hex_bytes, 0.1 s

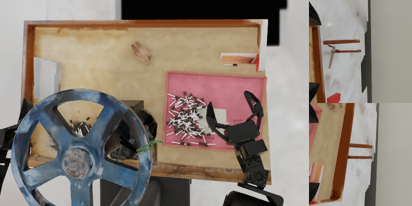R 116 761 14, -29 26 92, 96 3 29, 94. L -425 617 17, 17 23 96, 99 -1 -17, 94. Camera 874, -11 99 -2, 99 11 0

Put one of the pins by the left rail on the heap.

8008008008008008000007C17F87EB8177757EA6CD
